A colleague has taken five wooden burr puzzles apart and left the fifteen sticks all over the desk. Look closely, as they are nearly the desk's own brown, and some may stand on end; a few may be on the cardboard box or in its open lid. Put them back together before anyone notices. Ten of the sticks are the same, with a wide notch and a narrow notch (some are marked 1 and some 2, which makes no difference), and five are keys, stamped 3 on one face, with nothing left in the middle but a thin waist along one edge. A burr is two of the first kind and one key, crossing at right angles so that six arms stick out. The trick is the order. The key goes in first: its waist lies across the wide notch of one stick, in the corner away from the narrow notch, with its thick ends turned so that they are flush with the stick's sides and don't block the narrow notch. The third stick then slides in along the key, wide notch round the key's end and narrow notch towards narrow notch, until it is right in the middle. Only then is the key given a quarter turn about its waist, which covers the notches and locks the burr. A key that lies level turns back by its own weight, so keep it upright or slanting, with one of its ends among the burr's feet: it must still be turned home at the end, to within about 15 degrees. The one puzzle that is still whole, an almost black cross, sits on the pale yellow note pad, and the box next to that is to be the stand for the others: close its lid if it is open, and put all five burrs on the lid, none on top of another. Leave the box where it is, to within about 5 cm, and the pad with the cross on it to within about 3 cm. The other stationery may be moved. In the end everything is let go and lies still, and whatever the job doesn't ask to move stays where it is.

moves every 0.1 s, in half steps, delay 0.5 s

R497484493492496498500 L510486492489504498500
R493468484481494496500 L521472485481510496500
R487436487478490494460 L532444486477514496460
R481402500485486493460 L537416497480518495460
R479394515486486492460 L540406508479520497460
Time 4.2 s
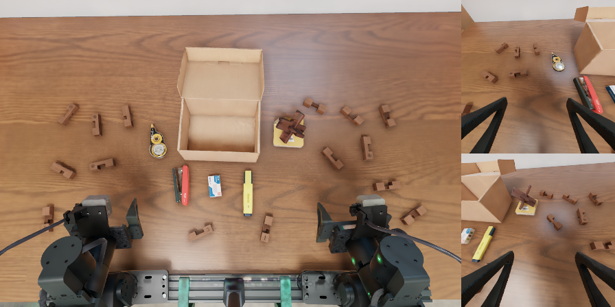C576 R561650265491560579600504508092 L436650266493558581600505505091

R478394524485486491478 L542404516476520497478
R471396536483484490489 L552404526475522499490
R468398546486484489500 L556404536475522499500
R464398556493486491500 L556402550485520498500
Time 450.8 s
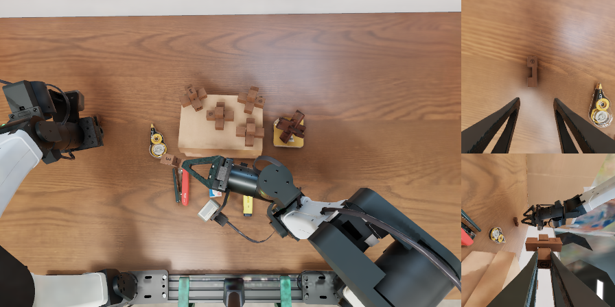C576 R477634284404500527497401490018 L413661309496594534598498518052

L492502509
L492502509
L494502506
L496502502
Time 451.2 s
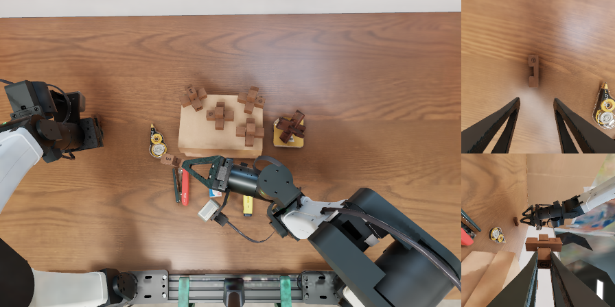C576 R477634284404500527497401490018 L413662309495594533598499517052

hold
hold
hold
hold
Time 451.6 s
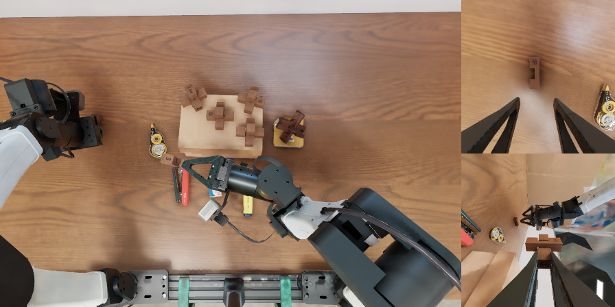C576 R477634284404500527497401490018 L412662310495594532598500517052

L493516508
L485528514
L484534516502498501500
L488530516
L492522516
L496522511
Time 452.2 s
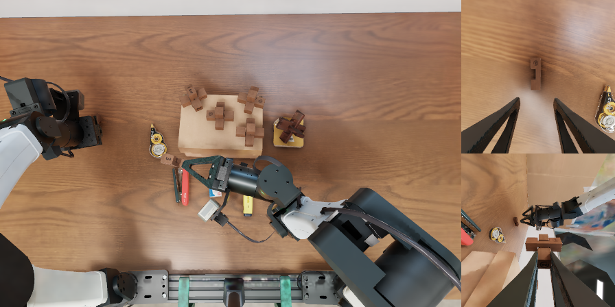C576 R477634284404500527497401490018 L411662310494595532598500518052

L496518511
L496510511
L499508509
L504508509
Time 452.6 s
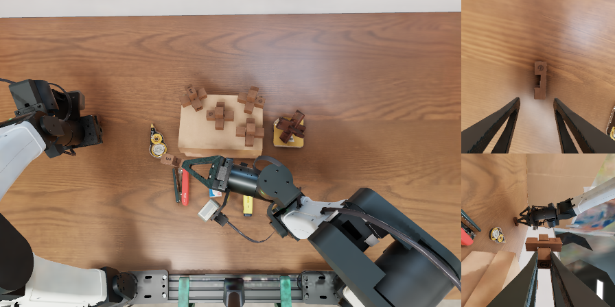C576 R477634284404500527497401490018 L409668312494595532598500519052

L509512508
L511512504
L512510500
L510508499
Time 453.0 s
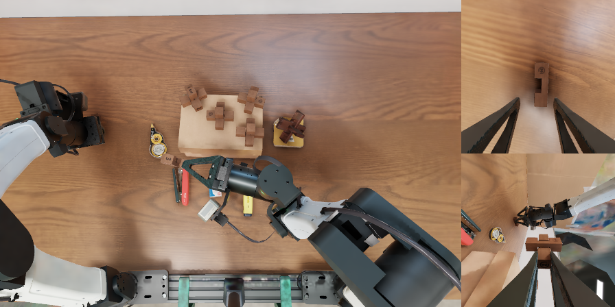C576 R477634284404500527497401490018 L409671313494595531598500519052

L511508497
L510508499
L511508497
L510508495
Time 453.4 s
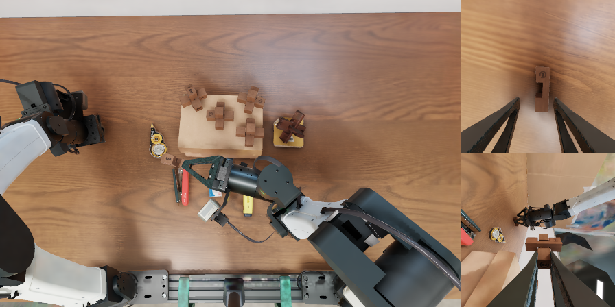C576 R477634284404500527497401490018 L408671314493594533598501519052

L510508492
L507508492
L504506493
L502502497
hold
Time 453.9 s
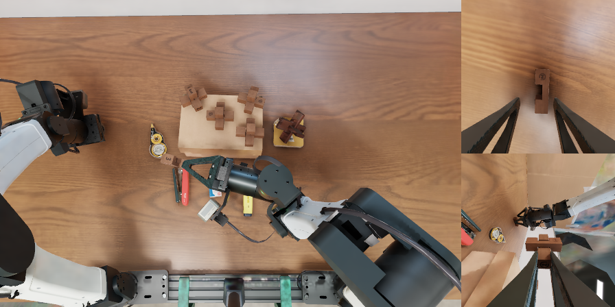C576 R477634284404500527497401490018 L409671315493594534598501519052

hold
hold
L500500500501502498460
L500500500500502500460
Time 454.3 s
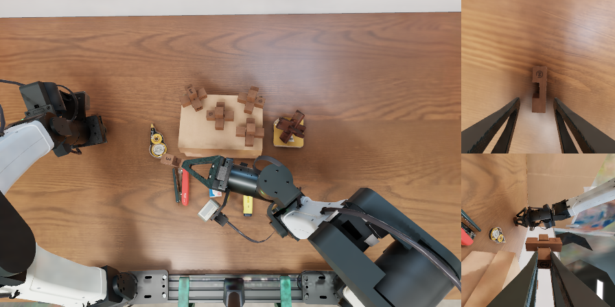C576 R477634284404500527497401490018 L409672314493594533598500519052

L500500500500502500469
L500500500500500500482
L500500500500500500483
L500500500500500500483
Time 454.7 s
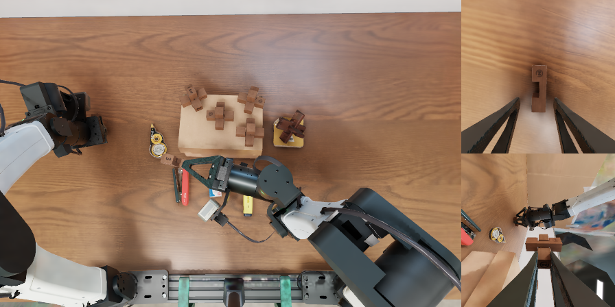C576 R477634284404500527497401490018 L409672314493594532598500519031

L500490500
L500480500
L499458502
L498434503
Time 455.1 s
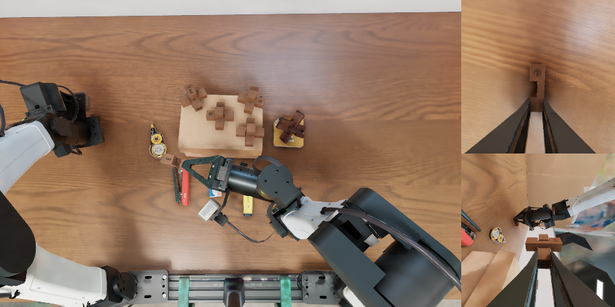C576 R477634284404500527497401490018 L409672314493594532598500519018

L507414497500500500490
L514398497500502500490
L524380503508504502490
L534372509513506506490
L546368505516506508490
L554366500517506506490
L563370489519508507490
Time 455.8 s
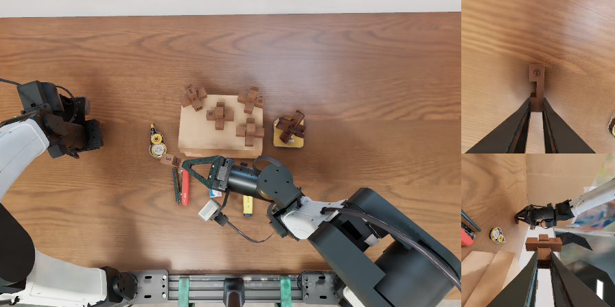C576 R477634284404500527497401490018 L412667307497598522598499519018

L566374484519508507490
L574380474519508507490
L578386472519508507490
L572402473520508505490
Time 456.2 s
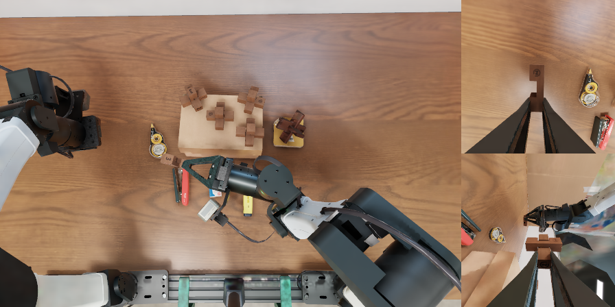C576 R477634284404500527497401490018 L421651304498597522599499513018

L564414475521506503490
L557426476519504504490
L559434472518506501490
L561438472520506502490
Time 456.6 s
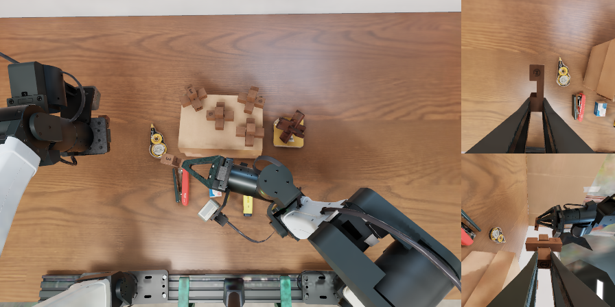C576 R477634284404500527497401490018 L435636297498596526600501504018

L560440471521506501490
L562448467520506498490
L561458469518506497490
L556466469516506496490
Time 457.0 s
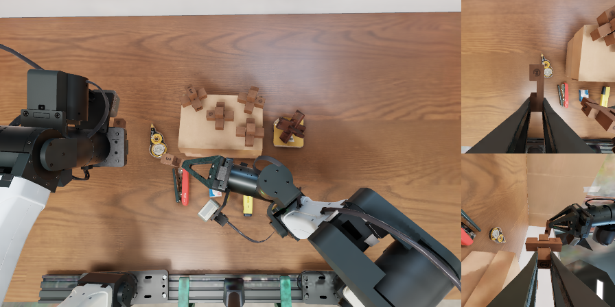C576 R477634284404500527497401490018 L447627292499595532600502496018

L535478477511502497490
L525490478507500500490
L520500479504502500490
L521502477503504502490
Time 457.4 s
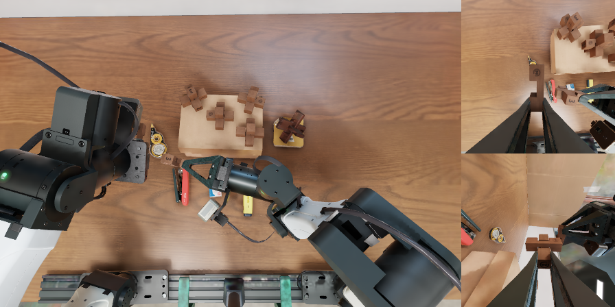C576 R477634284404500527497401490018 L459620287503591541599502487018

L516498481504504500490
L513496487
L509494489505502499490
L510494492
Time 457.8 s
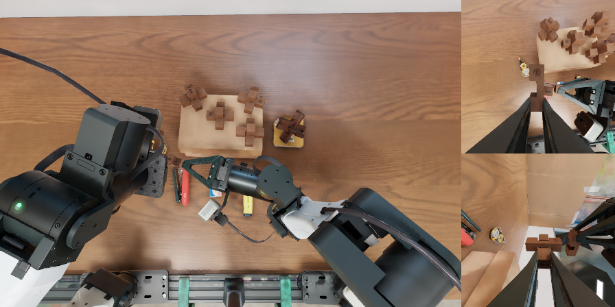C576 R477634284404500527497401490018 L467620282506590543598502481018

L510494492504502500490
L510494492
L506494494504500500490
L500494496
